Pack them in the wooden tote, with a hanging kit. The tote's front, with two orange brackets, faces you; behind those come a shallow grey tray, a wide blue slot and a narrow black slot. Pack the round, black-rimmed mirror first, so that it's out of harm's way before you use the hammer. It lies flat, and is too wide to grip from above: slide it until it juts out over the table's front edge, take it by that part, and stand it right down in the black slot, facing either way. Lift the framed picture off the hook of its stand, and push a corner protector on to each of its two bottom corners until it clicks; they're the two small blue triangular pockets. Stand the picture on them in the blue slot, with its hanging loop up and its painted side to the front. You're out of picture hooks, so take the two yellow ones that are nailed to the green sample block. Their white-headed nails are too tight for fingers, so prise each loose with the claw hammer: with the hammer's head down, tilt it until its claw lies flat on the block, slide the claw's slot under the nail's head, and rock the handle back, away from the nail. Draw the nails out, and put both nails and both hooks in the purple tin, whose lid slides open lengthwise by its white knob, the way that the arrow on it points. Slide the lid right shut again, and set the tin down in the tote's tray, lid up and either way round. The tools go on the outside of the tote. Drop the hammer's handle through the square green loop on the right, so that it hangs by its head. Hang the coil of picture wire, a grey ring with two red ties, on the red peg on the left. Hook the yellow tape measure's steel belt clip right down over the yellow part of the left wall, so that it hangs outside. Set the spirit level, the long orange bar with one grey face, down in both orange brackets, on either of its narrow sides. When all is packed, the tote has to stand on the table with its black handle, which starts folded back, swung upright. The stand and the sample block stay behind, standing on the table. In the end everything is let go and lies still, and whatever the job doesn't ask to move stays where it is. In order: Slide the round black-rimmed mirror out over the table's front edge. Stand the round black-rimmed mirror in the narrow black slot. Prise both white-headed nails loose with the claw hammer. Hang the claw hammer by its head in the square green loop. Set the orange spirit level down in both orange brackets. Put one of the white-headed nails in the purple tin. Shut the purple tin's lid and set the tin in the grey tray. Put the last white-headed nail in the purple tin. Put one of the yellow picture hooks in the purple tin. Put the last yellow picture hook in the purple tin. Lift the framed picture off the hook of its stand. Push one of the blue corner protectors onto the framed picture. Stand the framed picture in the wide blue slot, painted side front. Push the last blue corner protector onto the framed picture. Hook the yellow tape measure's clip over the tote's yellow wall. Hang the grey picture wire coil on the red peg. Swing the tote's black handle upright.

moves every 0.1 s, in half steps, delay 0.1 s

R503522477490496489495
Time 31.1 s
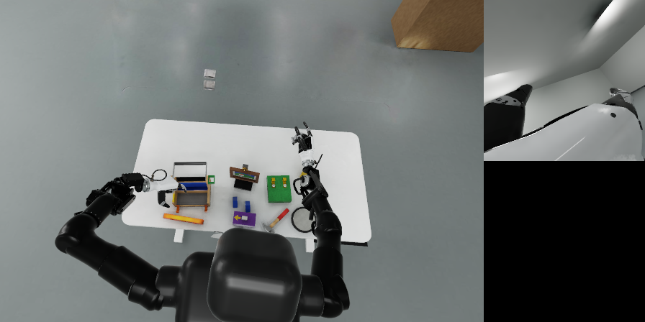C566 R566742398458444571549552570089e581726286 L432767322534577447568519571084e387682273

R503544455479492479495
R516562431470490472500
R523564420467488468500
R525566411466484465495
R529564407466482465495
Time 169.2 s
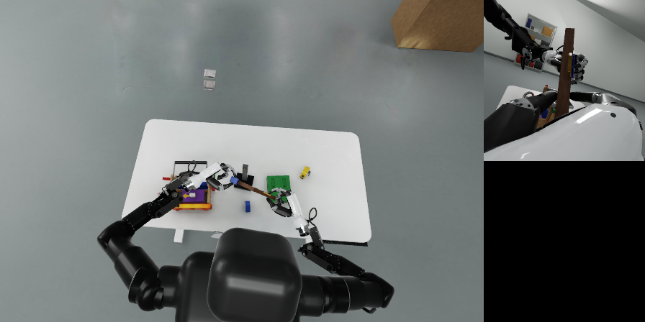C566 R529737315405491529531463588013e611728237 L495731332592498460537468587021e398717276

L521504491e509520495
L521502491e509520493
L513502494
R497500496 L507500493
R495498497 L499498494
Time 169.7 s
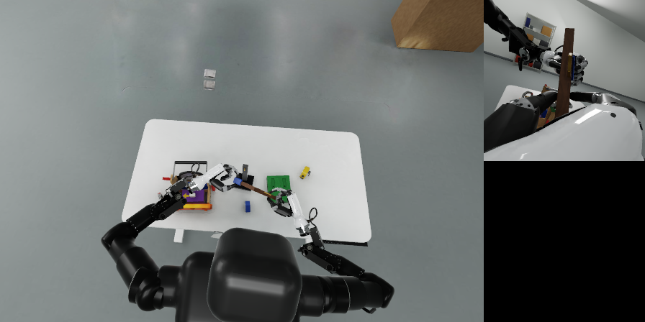C566 R529737315405491530531464588013e611728237 L498732331592498461536467587021e400720275

R495498497 L492496499
R497500496 L494498499
R500500500
hold
hold
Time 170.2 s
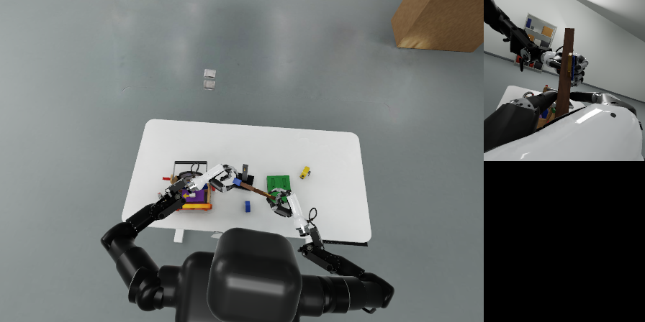C566 R528737315405490529531463588013e611728237 L497732331591497460537467587021e400720275

hold
hold
hold
L498498502502498500523
L498500502502498500523
L498500500500498500515
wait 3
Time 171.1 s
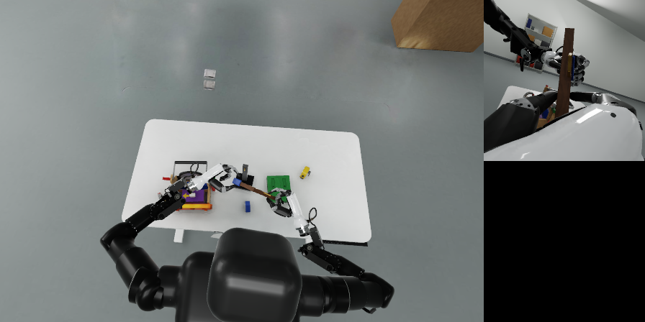C566 R528737314405490529530464588013e611728237 L497732331592497460537467587034e399719275

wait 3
L473496512
L445492524
R497522507483488494490 L457500521495502519500
R496542513466478489490e514478502 L483506511487504536500
R501572504459474480490e517470508 L494510503485508549500
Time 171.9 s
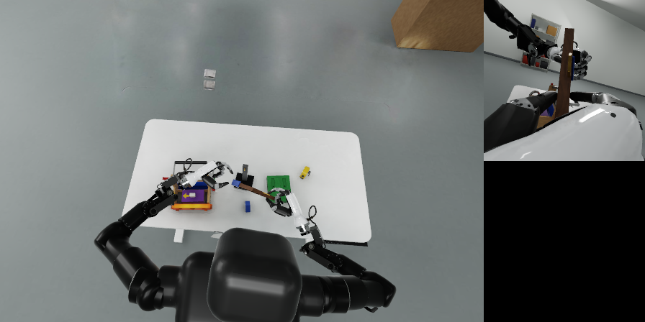C566 R528740315403495524524471593013e612726238 L490732334591503460540474588034e397715275

R503598492454474476490 L495520505486508555500
R493614491451478471490 L497526508490510558500
R483612492453482467490 L499532510490512558500
R456598504452488465490 L502538514494512557500
R436582522452494463490 L504544516496512557500
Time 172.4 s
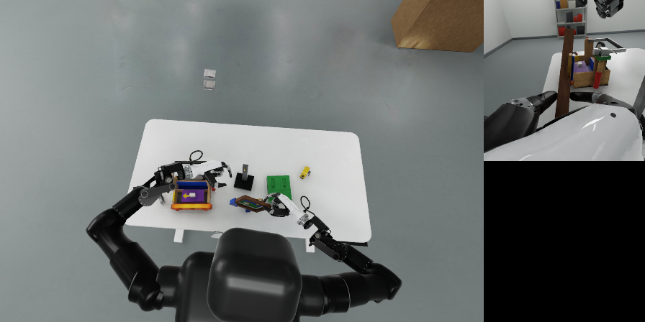C566 R526765314403526500504512599013e613721247 L488742335576541450550511586034e397702283

R411534539454498464490 L507548517498514557500
R399500555456504462490 L509548519502514556500
R405456556463508467490e413384707 L511548517507516558500
R419426554470508472490 L512548514508518557500
R469444549486506476490e429326624 L515536508512516551500
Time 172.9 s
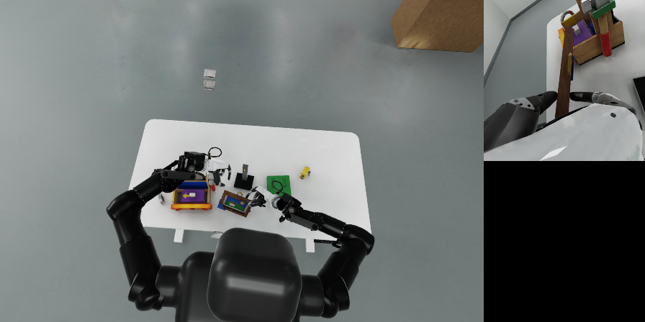C566 R506771323414549486515551585013e599719277 L486758339538573444545539581034e412696296

R490460540499504482490e453386564 L516526500513516545500
R495476523507500493490 L514512498508510525500e545468520
R496496501 L512500498503504506500e520472509
L505488507
L501496504
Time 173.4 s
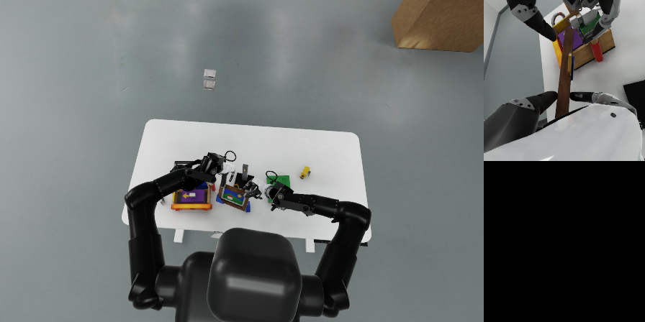C566 R503765329419557487523551583013e591698291 L488763339514583447541544580034e424691302

hold
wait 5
L501512492
L503524481
L503528479
L502524484e502488502
